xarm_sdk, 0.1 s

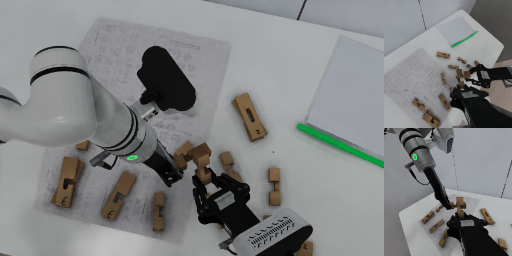R 312 3 159, 58 68 -45, 69 -70 -17, 19. L 315 58 184, 6 -27 -96, -68 -72 16, 19. Camera 157 -17 949, 28 7 -96, 26 -97 0
right.set_servo_cartesian([312.2, 2.9, 158.7, -159.3, -61.6, 26.3])
right.set_gripper_position(259)
left.set_servo_cartesian([314.9, 58.1, 183.6, 170.6, -13.0, -41.2])
left.set_gripper_position(261)

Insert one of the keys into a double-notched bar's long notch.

right.set_servo_cartesian([317.6, 8.5, 157.7, -159.1, -61.6, 26.2])
right.set_gripper_position(0)
left.set_servo_cartesian([314.9, 58.2, 183.6, 170.6, -13.0, -41.3])
left.set_gripper_position(0)
